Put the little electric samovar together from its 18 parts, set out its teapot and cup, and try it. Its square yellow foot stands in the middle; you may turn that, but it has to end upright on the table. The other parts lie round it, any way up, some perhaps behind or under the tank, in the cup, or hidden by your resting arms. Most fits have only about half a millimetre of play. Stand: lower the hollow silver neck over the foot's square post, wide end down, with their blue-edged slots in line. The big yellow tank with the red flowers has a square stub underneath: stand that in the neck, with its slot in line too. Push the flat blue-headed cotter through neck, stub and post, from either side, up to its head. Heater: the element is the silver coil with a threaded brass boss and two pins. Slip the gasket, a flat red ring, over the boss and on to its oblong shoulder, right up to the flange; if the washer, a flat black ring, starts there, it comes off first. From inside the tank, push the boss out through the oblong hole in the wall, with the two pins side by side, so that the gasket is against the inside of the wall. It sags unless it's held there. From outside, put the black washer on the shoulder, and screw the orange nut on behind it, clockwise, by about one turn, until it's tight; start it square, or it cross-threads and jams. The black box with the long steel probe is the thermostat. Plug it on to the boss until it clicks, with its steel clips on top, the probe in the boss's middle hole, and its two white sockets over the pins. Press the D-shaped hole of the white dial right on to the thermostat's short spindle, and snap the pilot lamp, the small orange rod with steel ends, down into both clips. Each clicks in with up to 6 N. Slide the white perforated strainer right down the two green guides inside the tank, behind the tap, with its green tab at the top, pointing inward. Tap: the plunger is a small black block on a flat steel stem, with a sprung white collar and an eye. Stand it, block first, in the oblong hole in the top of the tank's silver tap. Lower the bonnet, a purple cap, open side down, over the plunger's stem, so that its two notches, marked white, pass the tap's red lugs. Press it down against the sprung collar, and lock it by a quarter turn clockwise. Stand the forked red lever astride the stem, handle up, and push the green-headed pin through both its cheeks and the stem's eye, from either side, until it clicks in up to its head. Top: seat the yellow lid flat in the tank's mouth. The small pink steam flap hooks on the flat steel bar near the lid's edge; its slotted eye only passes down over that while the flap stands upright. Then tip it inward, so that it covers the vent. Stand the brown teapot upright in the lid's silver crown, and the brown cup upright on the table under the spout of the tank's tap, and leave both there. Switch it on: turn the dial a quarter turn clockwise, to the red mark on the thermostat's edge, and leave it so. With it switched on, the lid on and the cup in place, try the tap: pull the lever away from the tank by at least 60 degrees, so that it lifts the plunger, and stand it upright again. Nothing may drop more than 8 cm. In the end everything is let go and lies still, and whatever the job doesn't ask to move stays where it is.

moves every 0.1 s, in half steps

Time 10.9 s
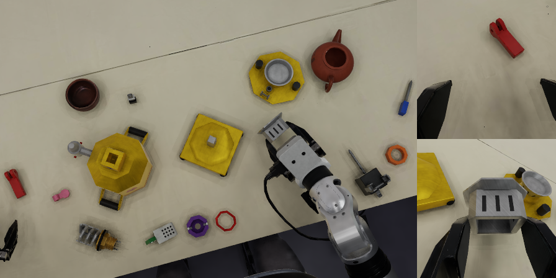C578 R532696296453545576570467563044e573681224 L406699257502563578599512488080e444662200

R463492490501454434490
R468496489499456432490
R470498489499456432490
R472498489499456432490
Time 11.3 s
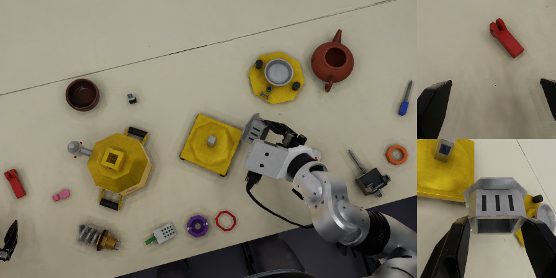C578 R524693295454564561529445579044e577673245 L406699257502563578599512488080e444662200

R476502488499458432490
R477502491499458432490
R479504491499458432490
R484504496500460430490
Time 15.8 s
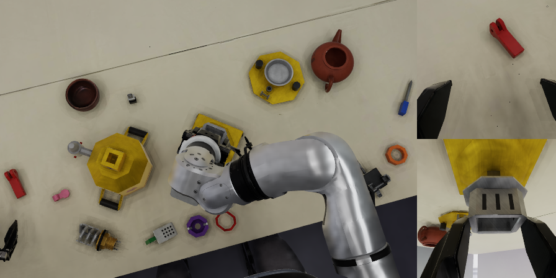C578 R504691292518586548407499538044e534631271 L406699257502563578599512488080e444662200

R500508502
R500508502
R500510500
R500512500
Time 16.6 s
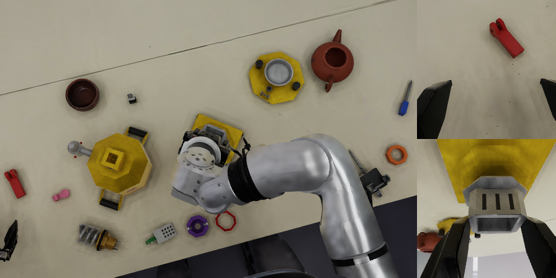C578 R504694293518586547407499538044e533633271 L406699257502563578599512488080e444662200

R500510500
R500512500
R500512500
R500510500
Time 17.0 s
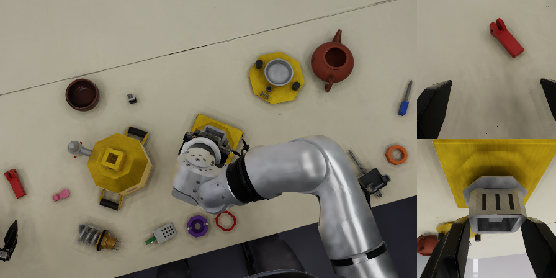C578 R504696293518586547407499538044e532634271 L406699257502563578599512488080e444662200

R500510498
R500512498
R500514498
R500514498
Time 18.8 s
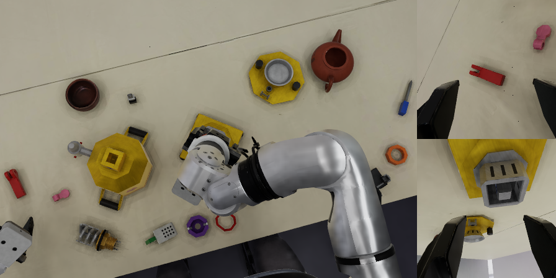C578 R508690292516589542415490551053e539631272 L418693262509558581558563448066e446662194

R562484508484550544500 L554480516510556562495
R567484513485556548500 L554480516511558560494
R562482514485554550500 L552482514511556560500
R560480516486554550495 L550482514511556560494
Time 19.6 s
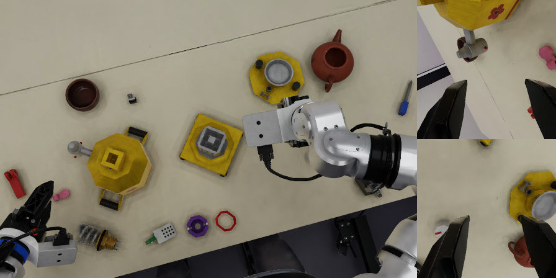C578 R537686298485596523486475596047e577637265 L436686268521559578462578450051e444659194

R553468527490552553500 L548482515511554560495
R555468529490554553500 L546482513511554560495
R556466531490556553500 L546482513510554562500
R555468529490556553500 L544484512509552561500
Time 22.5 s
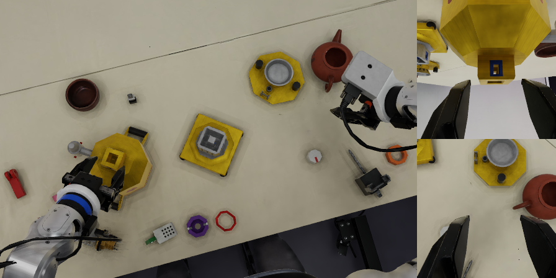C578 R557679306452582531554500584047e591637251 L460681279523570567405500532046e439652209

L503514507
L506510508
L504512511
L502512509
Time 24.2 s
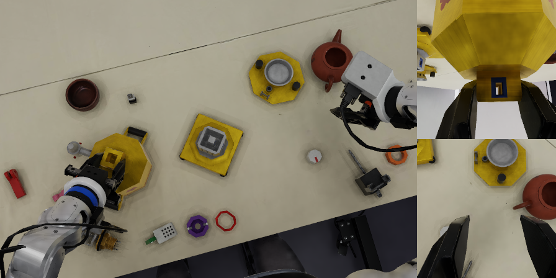C578 R557679306452582531554500584047e591637251 L462685282523571567405501532032e439650211

R481490496503488505489 L500490500
R461478491504478509489 L500480500
R422456482511458517488 L502462500499498496490
R393438474515444524492 L505448503498496489490
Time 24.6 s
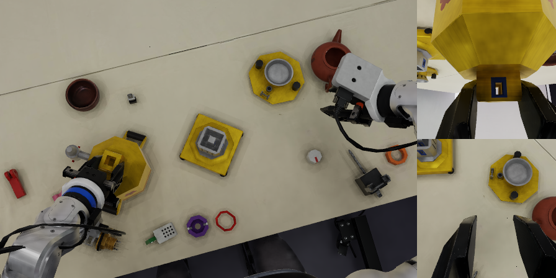C578 R548674304442577524539500592032e590637252 L462683281523573564405503531032e438649211

R376430468518432527489 L511446505490488471490
R373426465520430527492 L512456501480480454490
R375428465520430527489 L518468494470474442490
R377430464518430527492 L518474492466472435490
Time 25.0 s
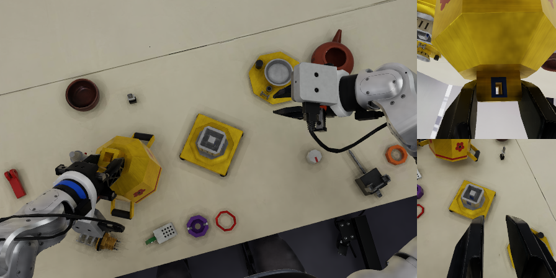C578 R527662298424564506502493600020e585639258 L463677280531574559405524520032e438646214

R378434466518432527493 L523476491463472430490
R380434467519434525500 L522476493463472428490
R384436467519434525500 L522474493463470428490
R388436470517436524500 L522472493463470428490
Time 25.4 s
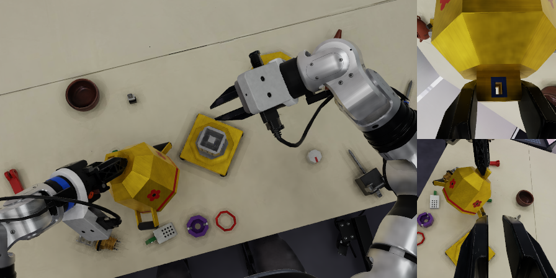C578 R501648291417549473458477588013e569641270 L466675278552571548423563490032e438643216

R414452480514450518500 L524470495463470428490
R439466488511464513500 L523466497464470426490
R470484497507482506500 L523466497466470426490
R488494499503492503500 L521464497466470425490
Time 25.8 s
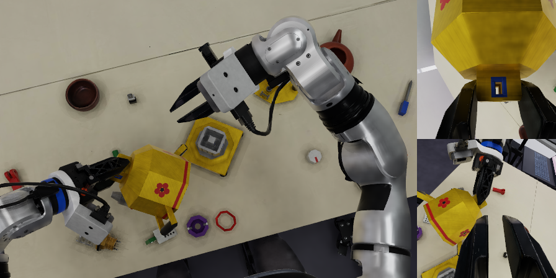C578 R491642289420544459444468576013e556639274 L469673276569558543456581460032e438642215

L523464497466468425490
R497498495e506484499 L521462499466468426490
R497498495e506482499 L519462498466468426490
R495494493 L523460499468470425490
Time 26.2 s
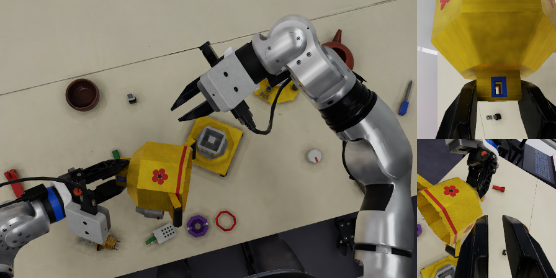C578 R491643289421545459443468575013e556637274 L471670274579540546499577436032e438641212

R497496495 L519462498468470425490
R498496498 L518460500467470427490
R500496500 L516460500469470429490
L516460502469468429490
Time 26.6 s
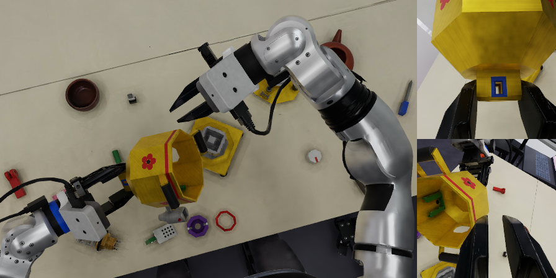C578 R490642288421544459443468575013e556637274 L474667272582520554538552424032e438640209

L512466501476476443490
L510470502484482455490
Re506488499 L505476503496488474490
Re504488499 L503482503501494486490
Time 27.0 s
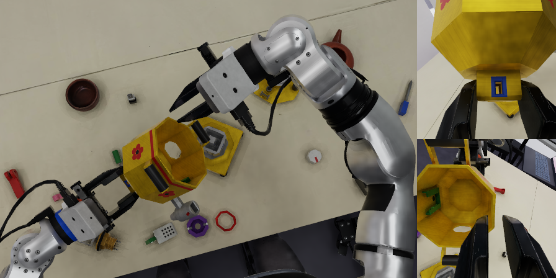C578 R490642288421545459443467575013e557636274 L476665272579510561555533423032e438638207

L502484502506498493490
L501486504506498493490
L501486504506498493490
L502486502506498493490
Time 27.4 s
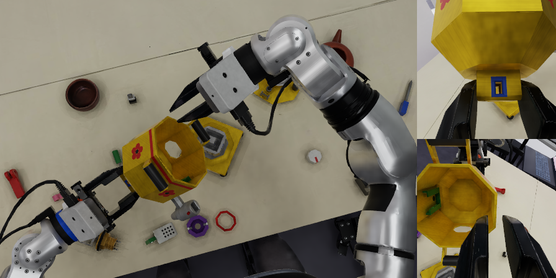C578 R490642288421545459442468575013e557635274 L476665272578508562556533424032e438639207

L500486502505500495490
L502490500
L502496500
hold
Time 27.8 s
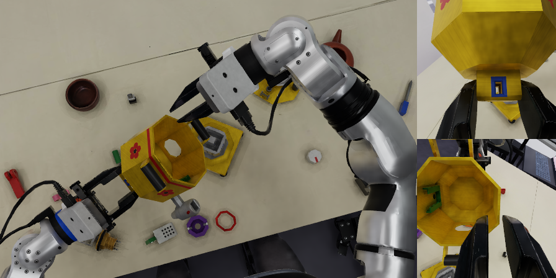C578 R490642288421545458443468575013e557635274 L476664272579506562557533424032e438639207

hold
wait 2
R490504498
R481510496
R471514491500500502500
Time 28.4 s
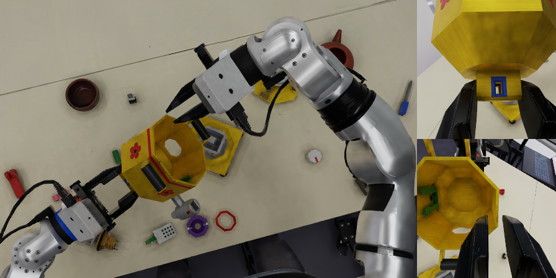C578 R488643288420544459443467576013e556636274 L476663272579506561557533424032e438639207

R469518491
R473520492500500502500
R483516494
R487514493
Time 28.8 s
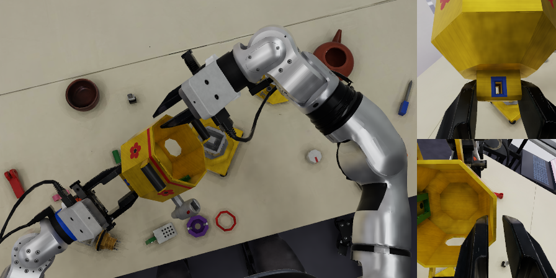C578 R484644287419541459444467576013e554637274 L476663272579506561557533424032e438639207

R487512493
R486514491
R485514493
R486514491
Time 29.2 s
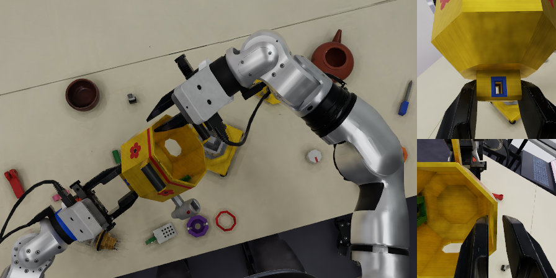C578 R482645286419541458444467576013e553638274 L476663272579506561557533424032e438639207

R486514491
R491512494
R495510497
R498508498
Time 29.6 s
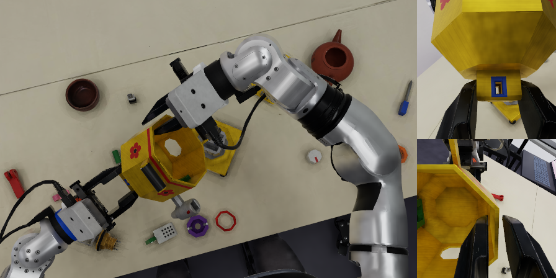C578 R481646285419541458444467576013e552638274 L476663272579506561557533424032e438639207

R498508498500500498486
R500508500500500498486
R500506500
R500506500
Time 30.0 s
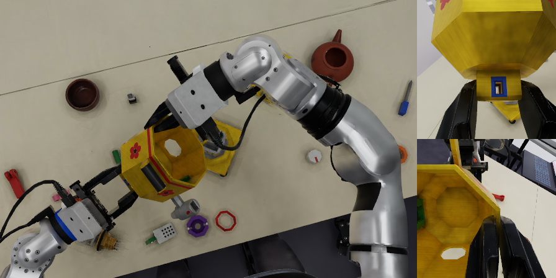C578 R481646285419541458444467576003e552638274 L476663272579506561556533424032e438639207

R500506500
R500506500
R500504500
hold
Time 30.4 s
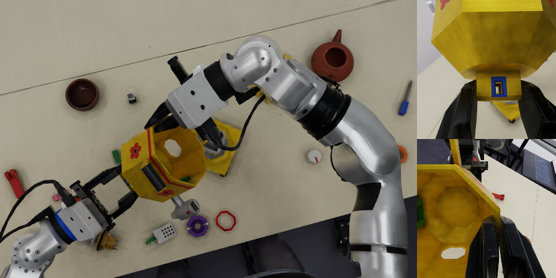C578 R481647285419542458444467576003e552638274 L476664272579506561556533424032e438639207

hold
L500498500500498500514
L500498500500498500510
L500500498500500500507
R498494498 L505502495
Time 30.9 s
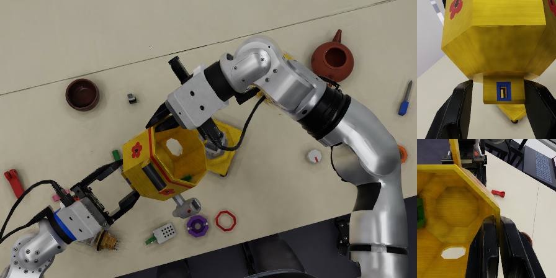C578 R481648285420544459444467576003e552639274 L476663273578506563558533426042e438639207

R497494497 L503502495
R497494497 L503502497
R496494499 L495502493
R496494499 L487500487
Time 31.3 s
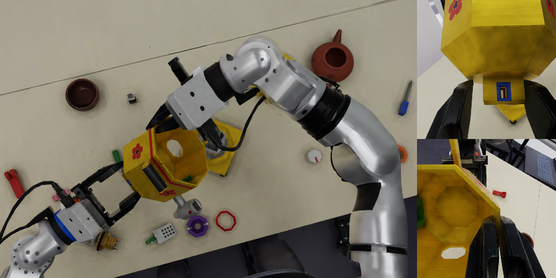C578 R481648285420543458443468576003e553638274 L476663272578505562557533425041e438639207

R503494505500502500497 L476504480
R512494509500506498497 L468512476496498501500
R529500519497518487497 L486544489484494496500
R538504523495528478497 L505576503473490494500
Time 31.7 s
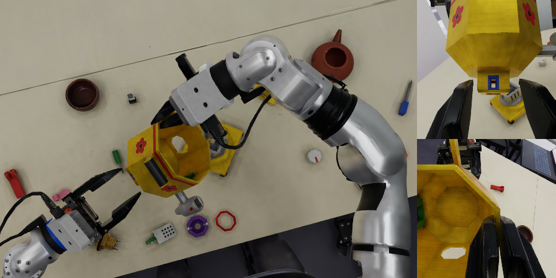C578 R484649288419547464448471580003e555637274 L474663269578500562559531425041e438640206

R543520526490542465497 L536610521461486489500
R541528526489550459497 L555632527455486490500
R545534529488556454497 L567640530453486489500
R547538529486556452497 L566640527453488491500
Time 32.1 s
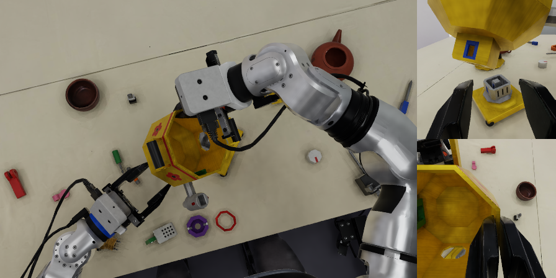C578 R491654293426565485470487594003e559632273 L485680275574502568567508426041e440654210

R549538530486558452497 L547620521460490497500
R550540532486560452497 L532598511467492503500
R552540532486560452497 L515566499478496507500
R552538532484560451497 L506544493484500507500
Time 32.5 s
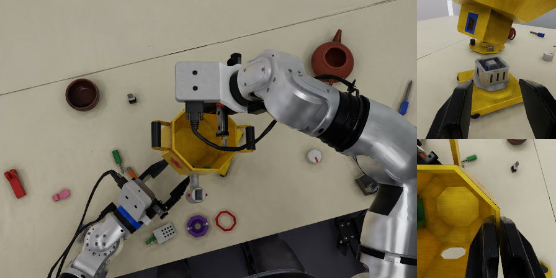C578 R498662298447585503502498600003e555627273 L491690279570508571571496430041e443662213

R555536537486560454497 L502532490488502508500
R555534537487560456497 L502528490490502506500
R548526532492550465497 L503528488490502506500
R539516527496540472497 L502526490490502506500
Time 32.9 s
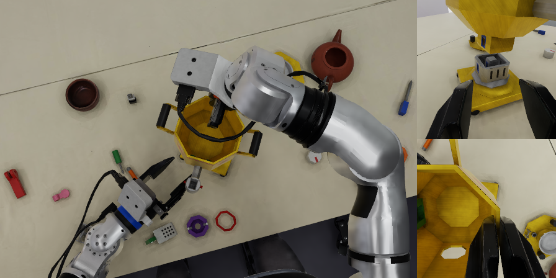C578 R504668301469595507528502596003e547625273 L491691279570509571571495430041e443662213

R528504521499524485497 L502522492493502505500
R517496514501512494497 L499514494
R512492511500506498497 L499508496
R510490509
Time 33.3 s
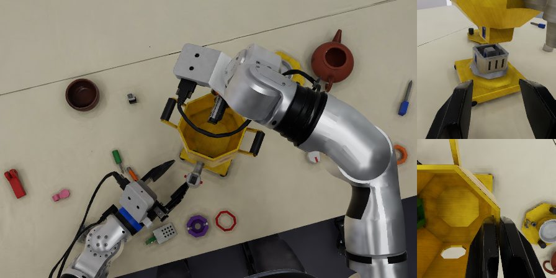C578 R507669302476597508537501593003e544625272 L491694278570513570571495430041e443663213

R508490510
R506492508
R506494508
R503496505
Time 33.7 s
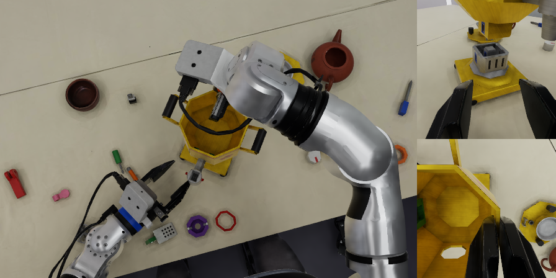C578 R507669303476597509538500593003e544625272 L491694278570513570571495430041e443663213

R502496502
hold
hold
hold
R500506500502502502497
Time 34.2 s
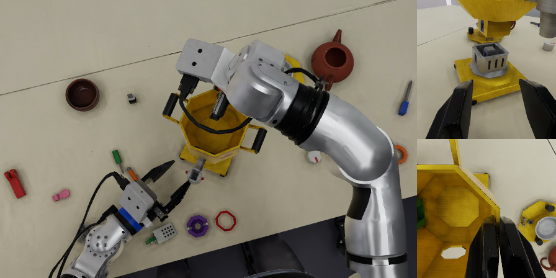C578 R508668304476597510538500592003e544625272 L491694278570513570571495430041e443663213

R498512502
R496512499499502504497
R495514495
R495516495
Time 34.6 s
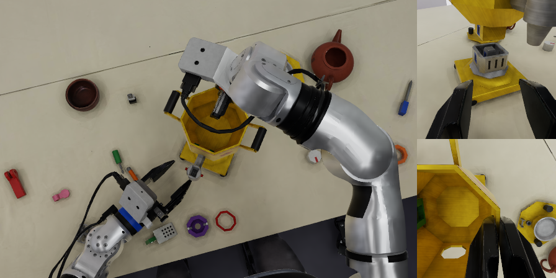C578 R508670305476596512540499592003e545626273 L491694278570513570571495430041e443663213

R495514495
R495508493
R494504492e500494498
R495504493e500492498
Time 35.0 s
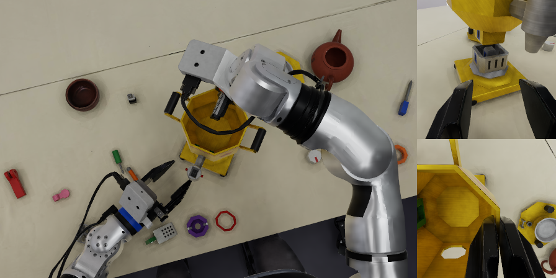C578 R508671305476596512540498592003e545627273 L491694278570513570571495430041e443663213

R495504493
R498504498
R498502498
R498502498
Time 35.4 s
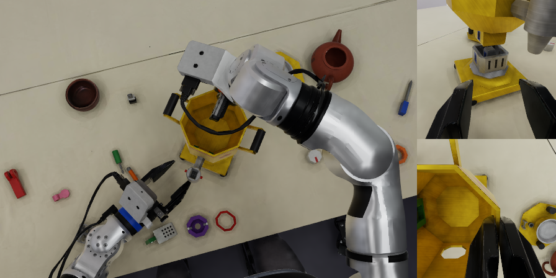C578 R508671304475596511539499592003e545626273 L491694278570513570571495430041e443663213

hold
hold
hold
R500502500
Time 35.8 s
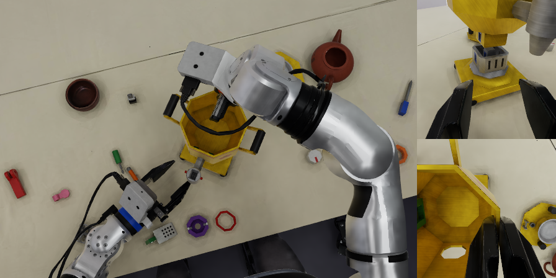C578 R508672304475596511539500592003e546626273 L491694278570513570571495430041e443663213

R500506500
R498508500
R497508497
R497508497
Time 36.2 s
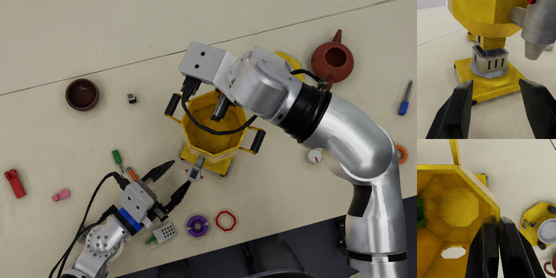C578 R508673304476596511540500591003e546627273 L491694278570513570571495430041e443663213

R497510497
R497510497e500494498
R495510497e500494498
R497516495
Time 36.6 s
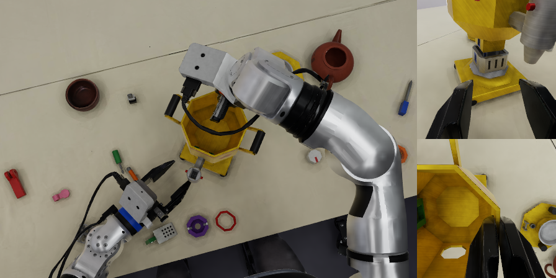C578 R508674304475596511540499592003e546626273 L491694278570513570571495430041e443663213

R497518497
R500500500500500500497
hold
hold
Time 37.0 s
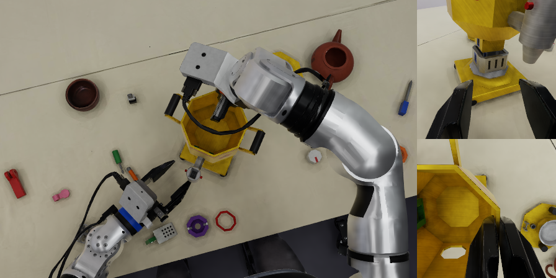C578 R508674304474596511541500591003e546626273 L491694278570513570571495430041e443663213

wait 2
R500506500
R500506500
R500504500
R500504498
R500518498
R500520498
R500520500
R498520500
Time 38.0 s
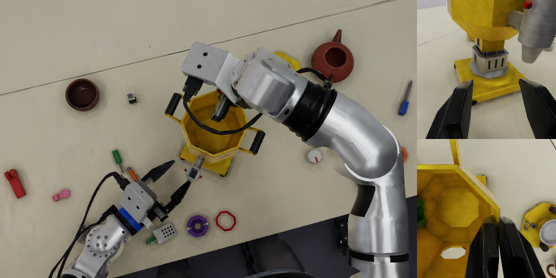C578 R508674304474596512542500591003e547627273 L491694278570513570571495430041e443663213

R498518498
R498518498
R498516498
R500516498
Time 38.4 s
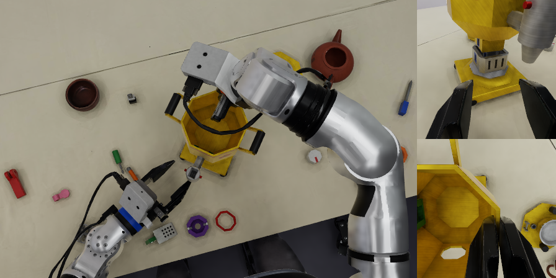C578 R508674304474596512542500591003e547627273 L491694278570513570571495430041e443663213

R500516498
R500516498
R500516498
R500516498
R500516498
R500518498
R500518498
R500516498
R500516498
R500516498
R500516498
R500516498
R500518498
R500518498
R500516498
R500516498
R500500500500500500497
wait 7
R500492500
R500484500
R500476500
R498470500
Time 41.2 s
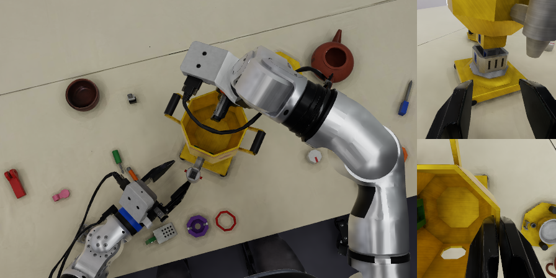C578 R508672304474596511541501591003e547625273 L491694278570513570571495430041e443663213

R500478502
R502488502
R502494502
R500494502
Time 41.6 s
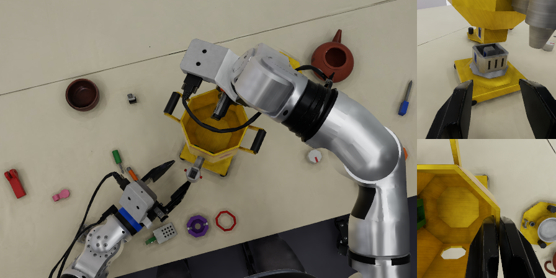C578 R508670304474596511541501591003e546624272 L491694278570513570571495430041e443663213

R500492502
R500492502
R500494502
R500496502
hold
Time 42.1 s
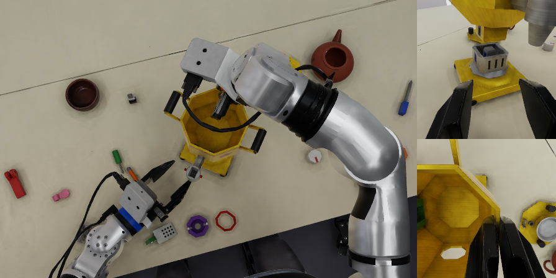C578 R508670304474596511541500591003e546624272 L491694278570513570571495430041e443663213

hold
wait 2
R497502497500496498497
R493508494498494498497
R493514496499494496497
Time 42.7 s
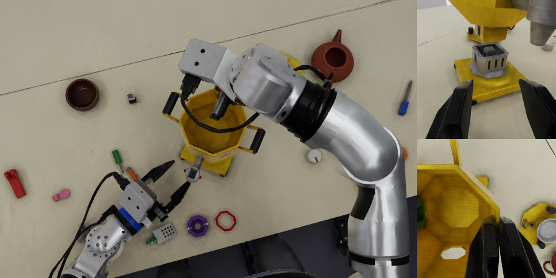C578 R507670304474596511540501592003e546624272 L491694278570513570571495430041e443663213

R497516497
R502512500
R504510501
R502508500
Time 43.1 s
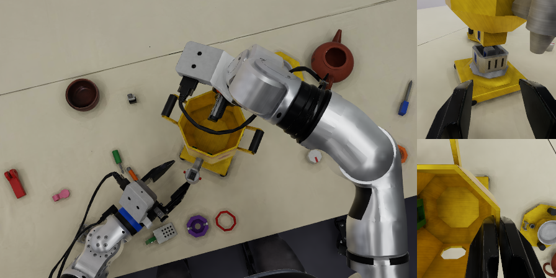C578 R507671304475596511539500592003e545624272 L491694278570513570571495430041e443663213

R502506498
R502506498
R502506498
R500506498
R500504500
hold
